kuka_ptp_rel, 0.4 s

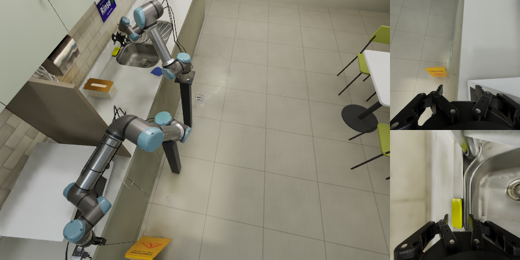R joints 59 -59 103 -162 -73 -118, 714 -497 82, 53 1 -85, -85 -1 -53, 58. L joints 160 -55 74 -123 -94 153, 161 1069 148, 14 19 -97, 98 9 16, 88. Camera -353 928 1293, 10 -47 -87, -98 -21 0

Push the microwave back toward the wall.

R: GRIP(58.2)
L: PTP_REL {A1 -0.05, A2 0.20, A3 0.37, A4 -0.57, A5 0.01, A6 -0.04}
L: GRIP(87.6)
